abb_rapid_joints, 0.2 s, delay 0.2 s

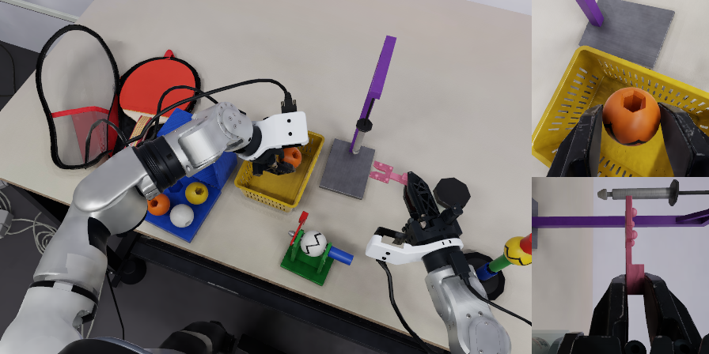R joints -39 -56 41 23 -27 -22 -8, 415 -122 158, 80 61 0, 1 0 100, 12. L joints -74 36 -60 38 -35 40 -41, 421 65 84, 45 -47 -76, -85 -49 -20, 40. Camera 74 -59 687, 43 21 -88, 44 -90 0
T_ROB_R: MoveAbsJ [-39.3,-55.5,40.7,23.0,-27.4,-21.9,-7.8], vmax, fine, tool0;
T_ROB_R: g_MoveTo 11.8;
T_ROB_L: MoveAbsJ [-74.3,35.7,-60.0,38.1,-35.2,40.5,-41.3], vmax, fine, tool0;
T_ROB_L: g_MoveTo 39.6;

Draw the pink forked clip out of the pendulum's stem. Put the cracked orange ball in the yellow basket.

T_ROB_R: g_MoveTo 0.0;
T_ROB_L: MoveAbsJ [-71.3,34.3,-60.7,40.3,-34.1,37.2,-39.7], vmax, fine, tool0;
T_ROB_L: g_MoveTo 34.1;
